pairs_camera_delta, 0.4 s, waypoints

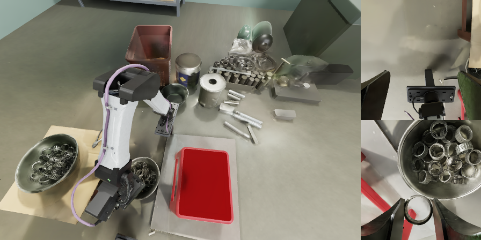R -186 284 540, -11 67 74, -80 -49 33, 34. L -492 354 151, -45 32 84, 24 -86 45, 87. Camera 811, 0 -47 -88

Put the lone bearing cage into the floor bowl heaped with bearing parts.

R: position x=+24 y=-40 z=+128 rotation rx=+17.8 ry=+12.5 rz=+1.1 grip=-12
